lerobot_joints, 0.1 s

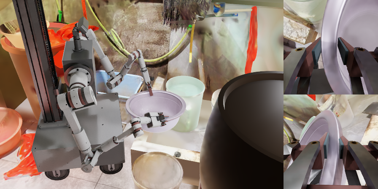R joints 104 -82 -73 -116 50 85 9, 501 -252 519, 70 53 -47, 16 -76 -63, 16. L joints -114 -103 138 -119 -6 127 -57, 460 105 479, 25 -17 -95, 2 -98 18, 32. Camera 161 -1553 1618, 11 82 -56, 99 -14 0
{"right_j1.pos": 103.8, "right_j2.pos": -81.6, "right_j3.pos": -73.0, "right_j4.pos": -116.2, "right_j5.pos": 49.7, "right_j6.pos": 85.3, "right_j7.pos": 9.2, "right_grip.pos": 20, "left_j1.pos": -114.1, "left_j2.pos": -102.9, "left_j3.pos": 137.7, "left_j4.pos": -118.7, "left_j5.pos": -6.1, "left_j6.pos": 127.2, "left_j7.pos": -56.8, "left_grip.pos": 40}

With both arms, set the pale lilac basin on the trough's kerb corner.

{"right_j1.pos": 94.9, "right_j2.pos": -81.3, "right_j3.pos": -70.8, "right_j4.pos": -110.7, "right_j5.pos": 56.4, "right_j6.pos": 77.4, "right_j7.pos": -1.4, "right_grip.pos": 0, "left_j1.pos": -109.0, "left_j2.pos": -99.5, "left_j3.pos": 145.9, "left_j4.pos": -118.5, "left_j5.pos": -2.9, "left_j6.pos": 122.0, "left_j7.pos": -62.8, "left_grip.pos": 0}
